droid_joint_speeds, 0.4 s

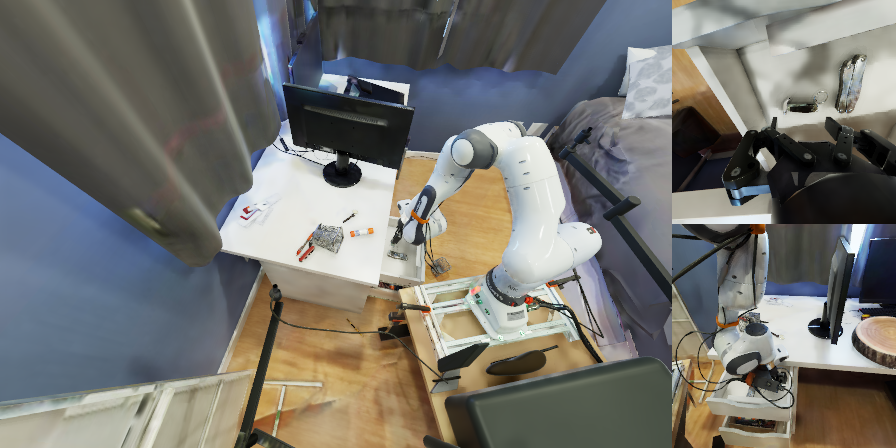R joints 12 54 8 -137 -1 201 -36, 407 191 -96, 13 17 -98, -81 58 -1, 83. Camera -216 602 1046, 54 -10 -84, -18 -98 0

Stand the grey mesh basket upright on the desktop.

[-0.17, -0.73, 0.26, -0.37, -0.03, -0.32, 0.12, 0.06]
